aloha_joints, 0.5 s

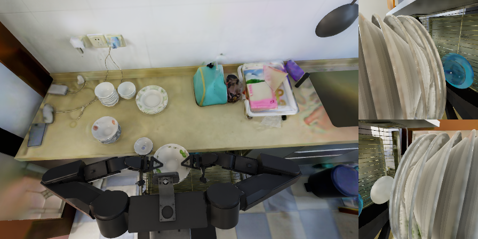R joints -46 65 70 -141 40 29 -21, 212 -88 57, 1 86 -51, -4 51 86, 66. L joints 51 -58 -75 139 -39 -31 19, 216 63 53, -4 -85 -52, 7 52 -85, 68. Camera -11 -49 1021, 46 -2 -89, -7 -100 -1
[0.898, -1.020, -1.316, 2.422, -0.680, -0.543, 0.337, 0.68, -0.800, 1.127, 1.222, -2.453, 0.705, 0.505, -0.370, 0.66]

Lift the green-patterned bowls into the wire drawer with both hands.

[0.722, -0.910, -1.445, 2.343, -0.884, -0.477, 0.259, 0.63, -0.600, 1.192, 1.349, -2.330, 0.950, 0.256, -0.429, 0.61]
